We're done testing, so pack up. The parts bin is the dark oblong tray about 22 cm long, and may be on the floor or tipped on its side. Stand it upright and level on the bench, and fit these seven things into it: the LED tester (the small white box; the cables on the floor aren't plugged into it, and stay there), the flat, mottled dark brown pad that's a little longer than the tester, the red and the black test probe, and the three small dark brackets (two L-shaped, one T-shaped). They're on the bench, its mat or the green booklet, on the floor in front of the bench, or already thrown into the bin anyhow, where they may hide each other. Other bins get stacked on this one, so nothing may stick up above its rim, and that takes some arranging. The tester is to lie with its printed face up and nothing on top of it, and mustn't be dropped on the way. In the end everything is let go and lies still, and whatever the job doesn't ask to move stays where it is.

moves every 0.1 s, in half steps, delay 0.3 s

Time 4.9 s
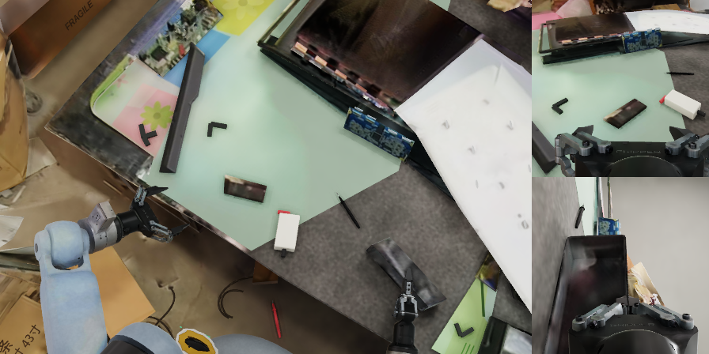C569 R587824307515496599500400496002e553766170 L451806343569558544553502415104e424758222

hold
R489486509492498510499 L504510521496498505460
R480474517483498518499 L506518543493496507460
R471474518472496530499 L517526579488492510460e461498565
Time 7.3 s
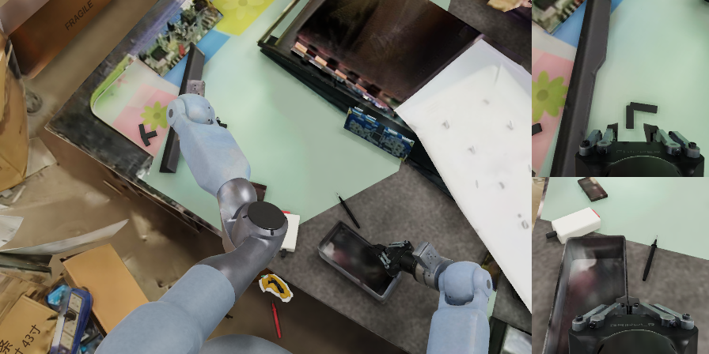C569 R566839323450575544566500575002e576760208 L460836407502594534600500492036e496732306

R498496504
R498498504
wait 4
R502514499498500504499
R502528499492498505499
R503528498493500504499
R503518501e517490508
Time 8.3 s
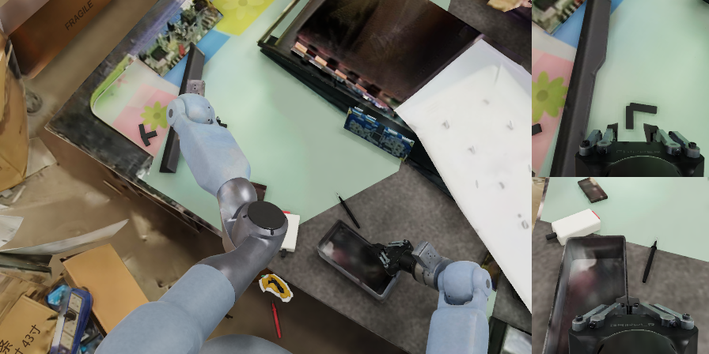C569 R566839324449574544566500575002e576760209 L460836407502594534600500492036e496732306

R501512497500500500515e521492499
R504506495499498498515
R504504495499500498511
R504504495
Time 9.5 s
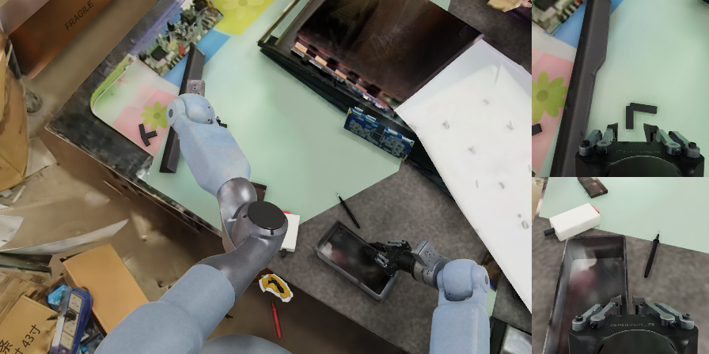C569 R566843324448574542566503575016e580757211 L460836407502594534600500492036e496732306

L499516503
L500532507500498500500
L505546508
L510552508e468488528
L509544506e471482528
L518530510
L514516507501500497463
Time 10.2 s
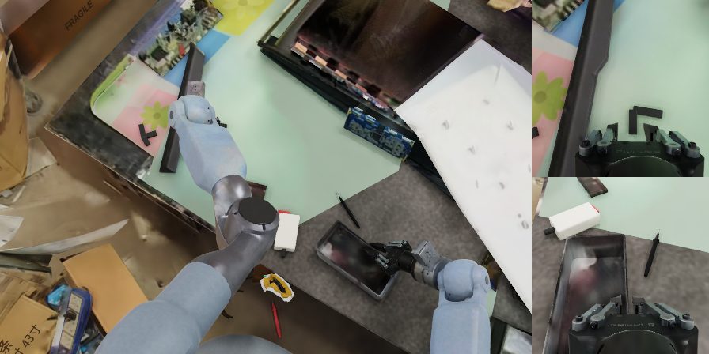C569 R566843324448575542566503575016e580757211 L458844409500594534600502493036e492732309

L507506500499500498463
L502504496499500498476e501488509
L501502497500500500489e500488507
L505502497499500498488
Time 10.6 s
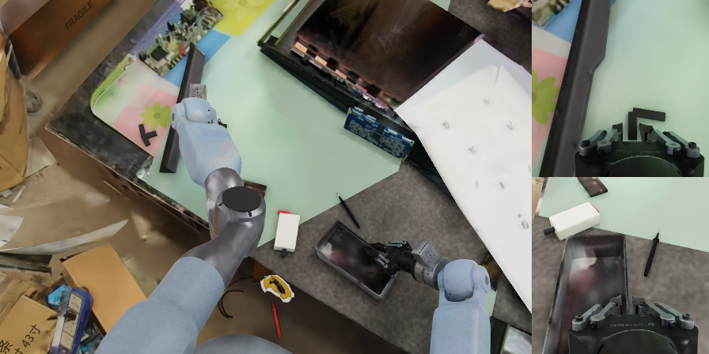C569 R566843324448575542566503575016e580757211 L460847411502594534600500494012e488730312

L502502496499500498488
L502504496
L503504498
L502502499
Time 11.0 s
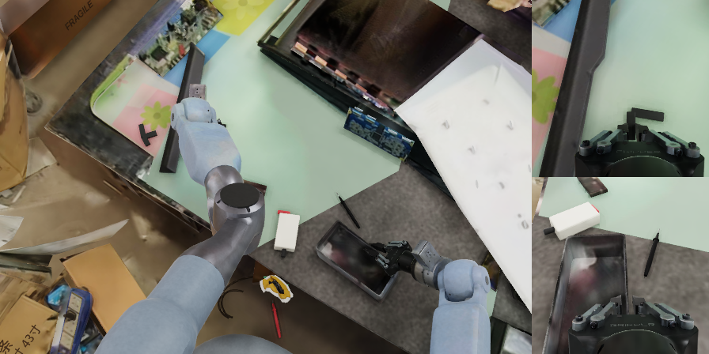C569 R566843324448575542566503575016e580757211 L460847411502594534600500493012e488729313

L502502496
L502502496
L501502497
L503504498
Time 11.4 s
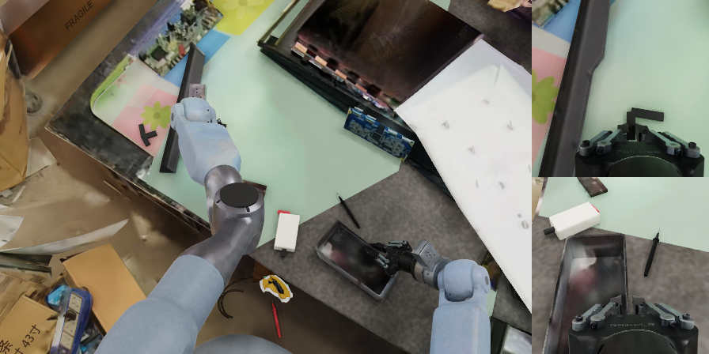C569 R566843324448575542566503575016e580757211 L460847411502594534600500493012e488729313

L503504498
L502502496
L502502496
L502502496
L503504498
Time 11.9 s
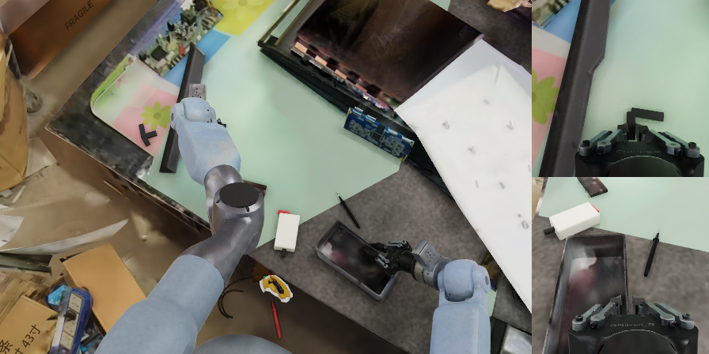C569 R566843324448575542566503575016e580757211 L460847411502594534600500493012e488729313

L503504498
L505502497
L502502496
L502502496
L502504496
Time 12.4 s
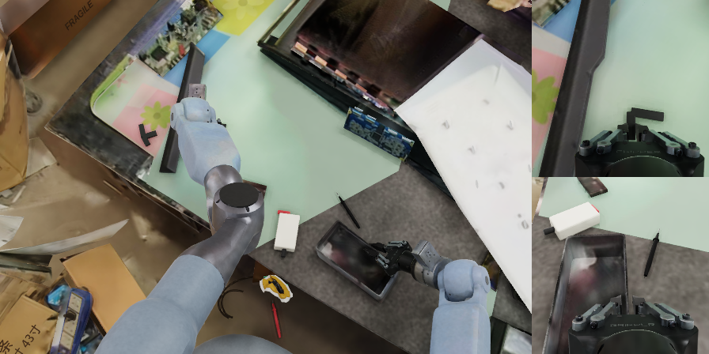C569 R566843324448575542566503575016e580757211 L460847411502594534600500493012e488729313

L503504498
L503502498
L502502496
L502502496
R500458500 L502482496
R500418500 L503462498
R513412491507514507500 L515450490500528500490
R529432474511530514500 L525448479501554497490e527498487
R551476439514550517517 L520452468502562499490e516506488
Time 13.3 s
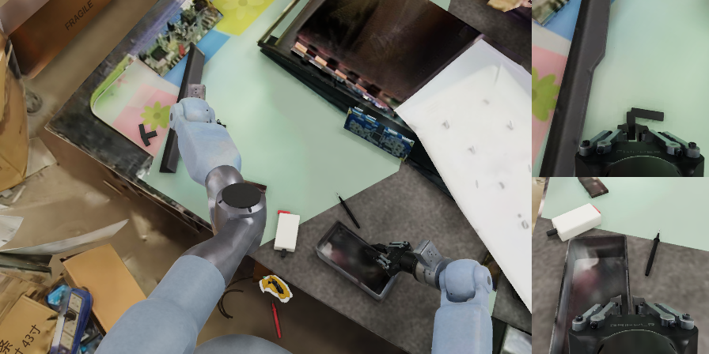C569 R567836323448575541566505575016e580758205 L460844410503594534600499493012e490729312

R560490431519564519517e439530342 L524452468500564496490
R563500417517568515512e417520344 L541458457501564497490
R565498416515566509500 L551466446502560499490
R564492421510566505500 L576482425503548498490
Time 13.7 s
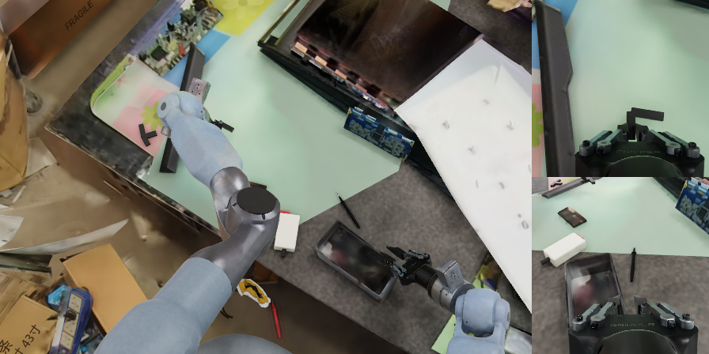C569 R577828315459563565587508548030e574762185 L469833405522593528586495450012e495728310

R564496421505566504500 L585496422494544487490
R536492456503536501500 L566494448503516493490e552342555
R536494453496536500500e454488461 L559498443509516504490e548300567
R566490439490558499500e435488461 L629486420507526481490e536328548
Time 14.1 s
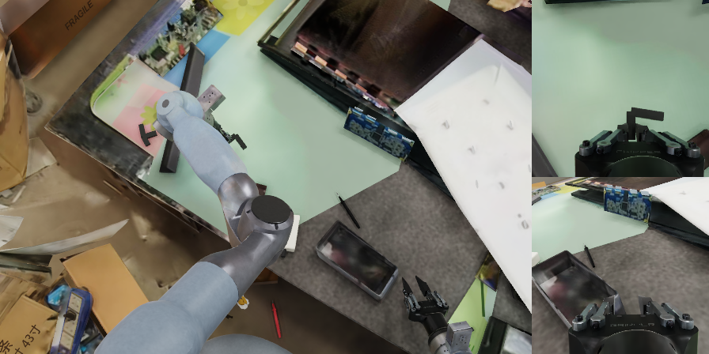C569 R592828298493557582600510501033e555764162 L483829391536592516560491420012e501722309

R531496452493536500500 L624488437500522478490e519406519
R501490490500508500500 L550494478498502489490
R504492502
R503498501e508498495
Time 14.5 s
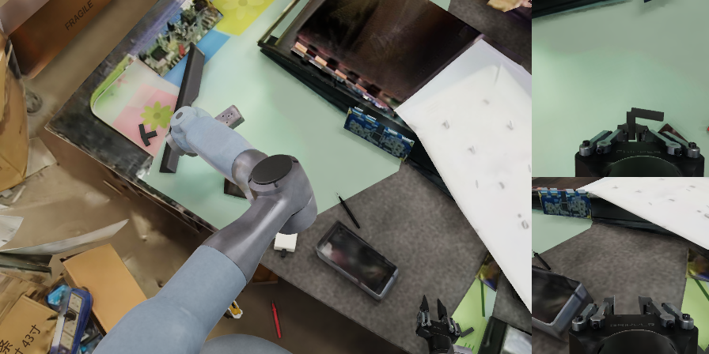C569 R599829288516561577596509473033e544762155 L496829379541590514547493412012e507702315

Re508498495
hold
hold
R501496502
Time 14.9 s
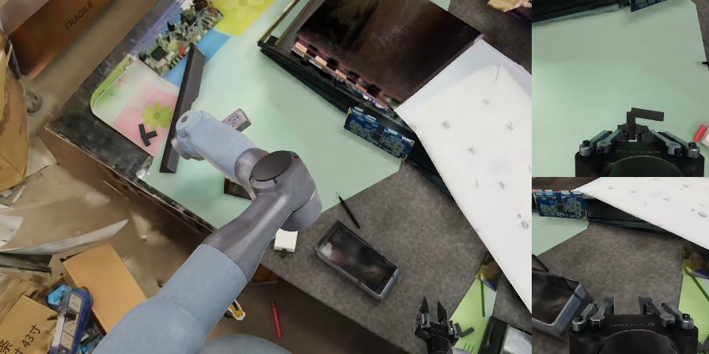C569 R600828288517561577596509472033e542762154 L496829379540590514548493413012e507700316

hold
R514500489493512504500 L509500518504518495490
R527504476487524506500 L519500538508536490490
R541502464480538510500e477506520 L521502555513550487490e444572512
R551506451472550516500e534502505 L527502561516558485490e420582516
R555502453472552516500 L518508543512546492490
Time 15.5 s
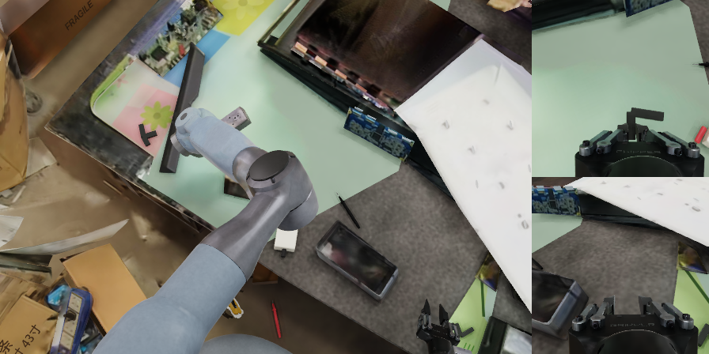C569 R603829286522565573593509464033e544762154 L498828383546588512537493407012e502704317

R554502454471550514500 L517506527507530493490
R549510450466552514500e618494532 L517502508502518496490
R543510456465552515500e575508566 L504502500500506500490e497530488
R538514471474538512500e541512564 Le507530481
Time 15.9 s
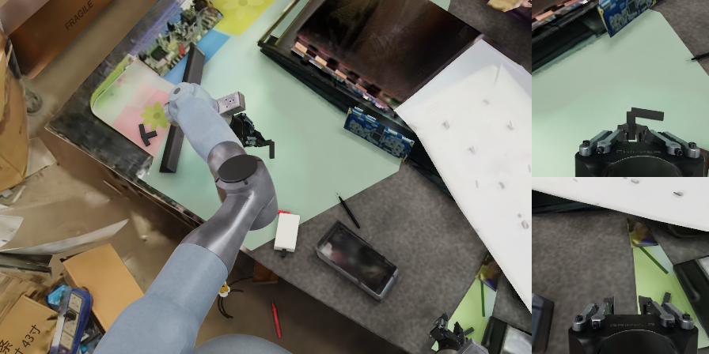C569 R613831275535580548571510431033e552762157 L502828393556583504507500400012e491715320

R532514491487522506500 L494512490499504506490
R515516490493512504500 L494506494
R503506498e508500505 L500504496
Re510496496 L501504497
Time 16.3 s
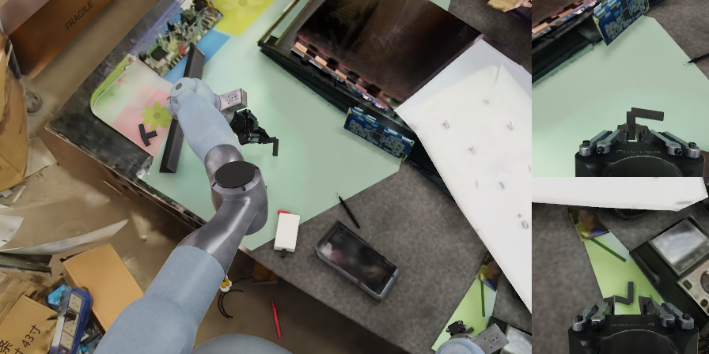C569 R621834269538590522549500413033e565763165 L503828394556583503505500400012e489718319

L501502497
L502502496
L501502497
hold
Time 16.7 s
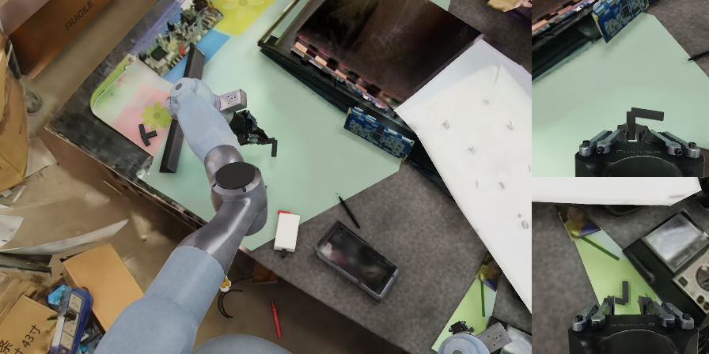C569 R621835268537591520547500412033e565763167 L503828394556583503505500400012e489720318

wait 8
Le502526485
Le499552469
L490508492e493562464
L486510493500504504490e485562465
L487510494e476560466
L485510495499502506490e467558467
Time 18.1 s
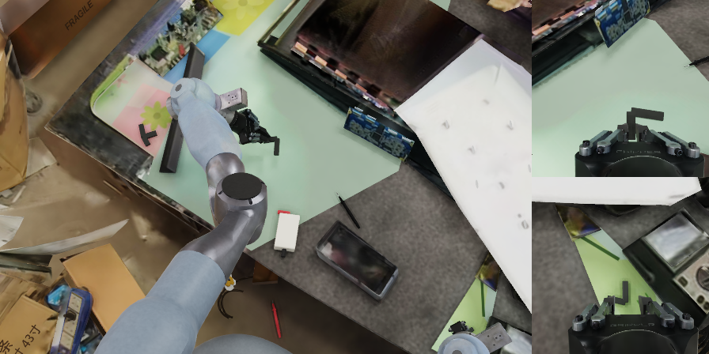C569 R621835268537591520547500412033e565763167 L504827394557582503506500400012e488727314

L485508495499502506490e459554469
L482510495500502507490e451550472
L485510495500502507490e446544475
L483508496502502506490e439538479
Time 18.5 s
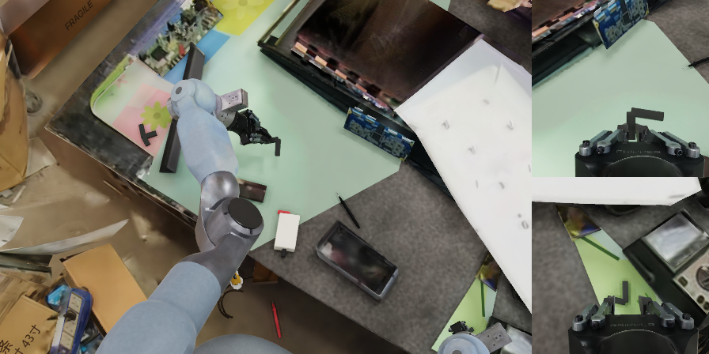C569 R621835268537591520547500412033e565763167 L505827394558581503505500400012e482738307

L485508498500502504490e434530485
L485508498499502506490e430522490
L486508497500504507490e427516494
L488510496502504506490e427510494
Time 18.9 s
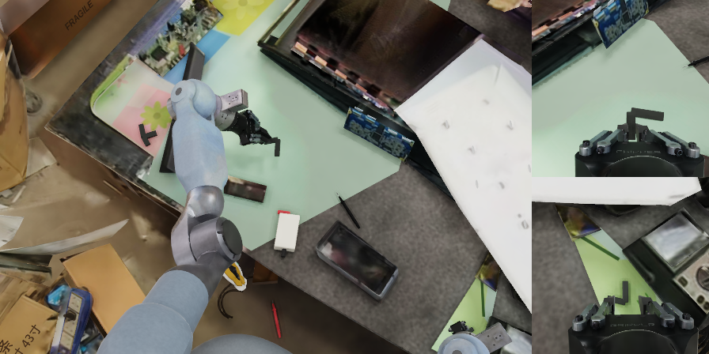C569 R621835268537591520547500412033e565763167 L505827393558581503506500400012e471746303

L488510496e428504499
L486508497e427494504
L487506499e487498501
L488508496e487498501
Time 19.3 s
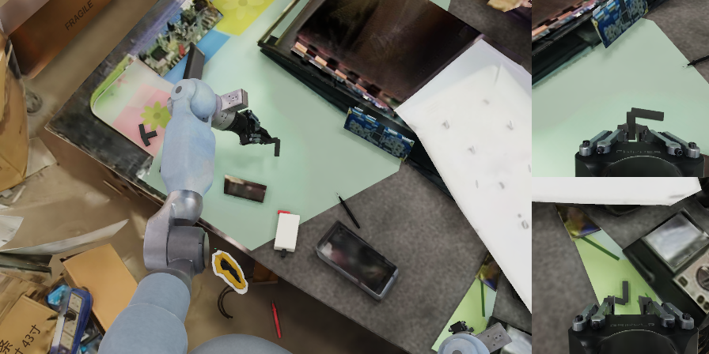C569 R621835268537591520547500412033e565763167 L504828393557582503505500400012e458749302

L512492504e512502500
L489502505e488496503
L509490506e512500500
L489502502e488496503
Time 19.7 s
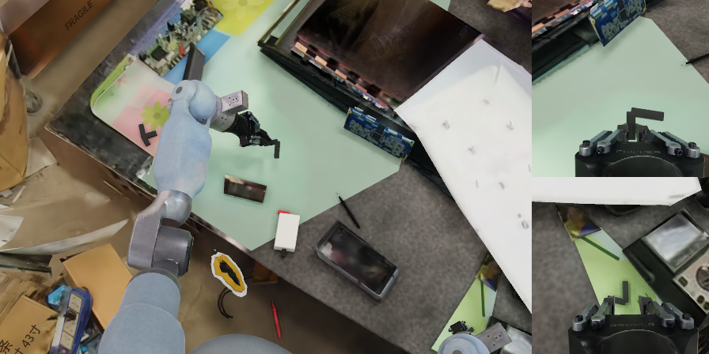C569 R621835268537591520547500412033e565763167 L501830392554584502503501400012e452749302

L508492505e512502500
L489502502e488496503
L508492505e512500500
L488502503e488496503
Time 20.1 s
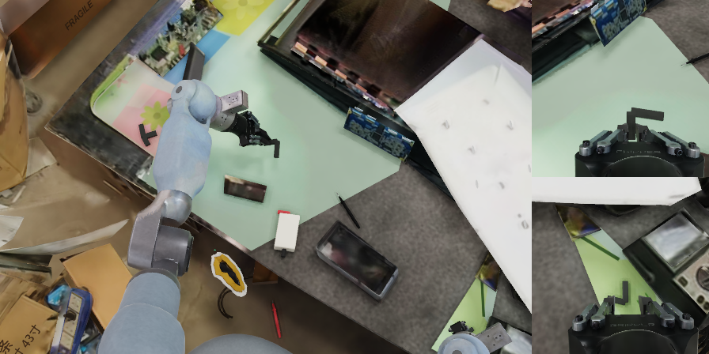C569 R621835268537591520547500412033e565763167 L501830392554584502503501400012e452749302

L509492506e512500500
L490502504e489496505
L509492504e512500500
L489502502e488496503
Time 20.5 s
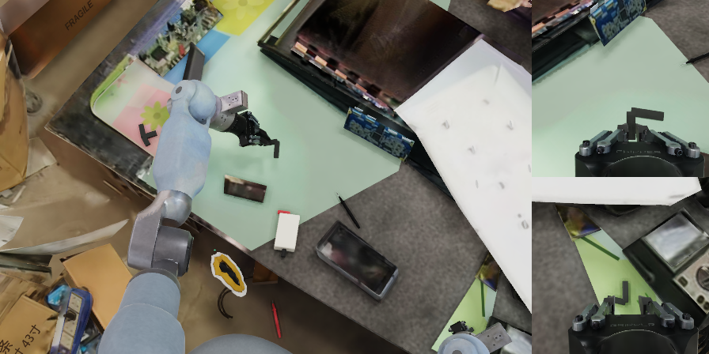C569 R621835268537591520547500412033e565763167 L501830393554584502503501400012e452749302

L508492505e512500500
L489502505e488496503
L508490505e512500500
L488502503e488496503
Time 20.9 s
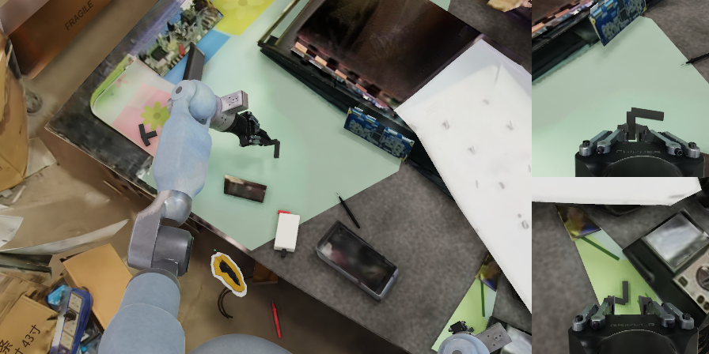C569 R621835268537591520547500412033e565763167 L501830392554584502503501400012e452749302

L510492505e512500500
L489502502e488496503
L508492505e512500500
L489502505e489496505
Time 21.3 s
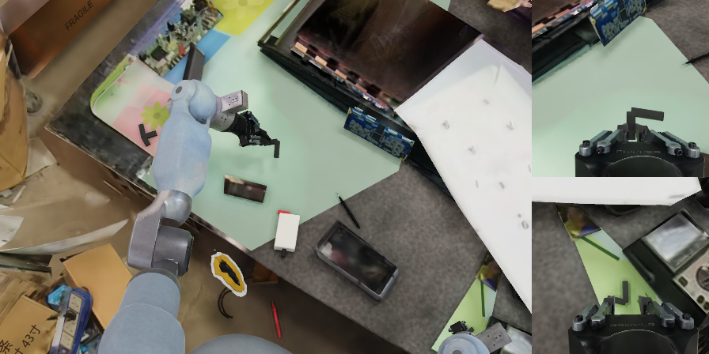C569 R621835268537591520547500412033e565763167 L501829393554584502503501400012e452749302

L508492505e512500500
L489502502e488496503
L508492505e512500500
L489502505e489496505
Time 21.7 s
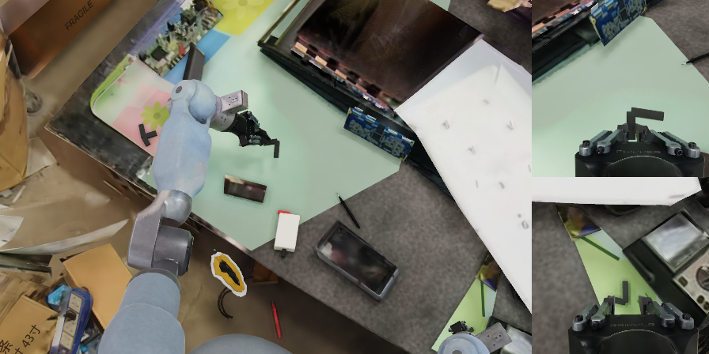C569 R621835268537591520547500412033e565763167 L501830392554584502503500400012e452749302

L509490506e512500500
L489502502e488496503
L509492504e512500500
L490502504e488496503
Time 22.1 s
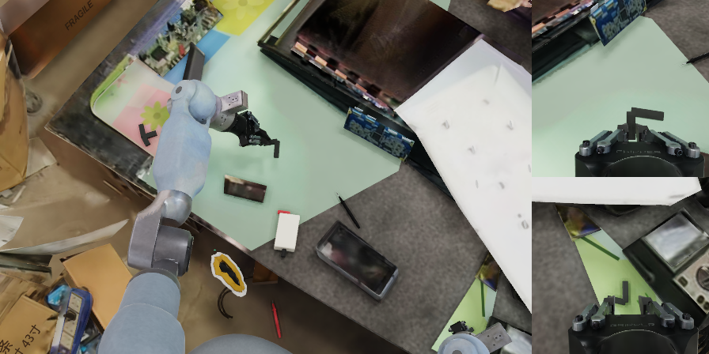C569 R621835268537591520547500412033e565763167 L501830393554584502503500400012e452749302

L509492506e512500500
L488502503e488496503
L508492505e512502500
L488502503e488496503
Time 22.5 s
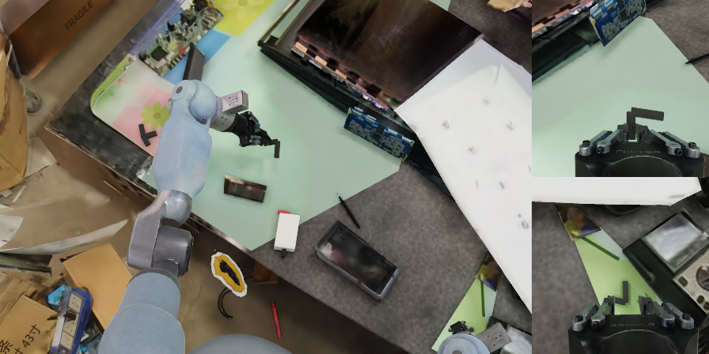C569 R621835268537591520547500412033e565763167 L501829393554584502503501400012e452749302

L509492504e512500500
L489502502e488496503
L508492505e512500500
L489500505e489496505
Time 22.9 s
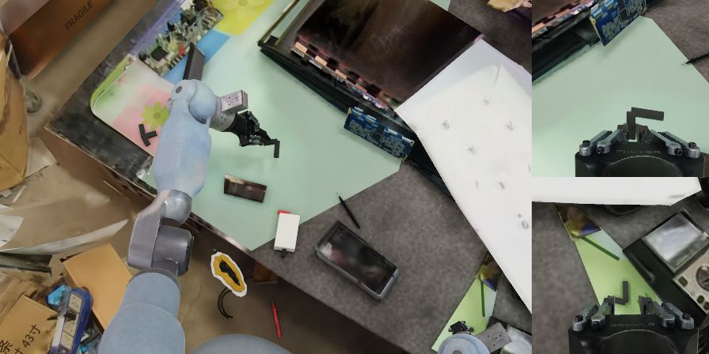C569 R621835268537591520547500412033e565763167 L501830393554584502503501400012e452749302

L510492505e512500500
L490502504e488496503
L508492505e512500500
L489502502e488496503
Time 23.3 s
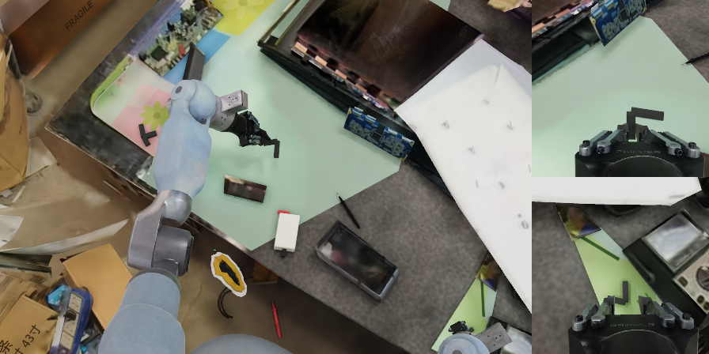C569 R621835268537591520547500412033e565763167 L501829393554584502503501400012e452749302

L509492504e512502500
L488502503e488496503
L508492505
L489502505
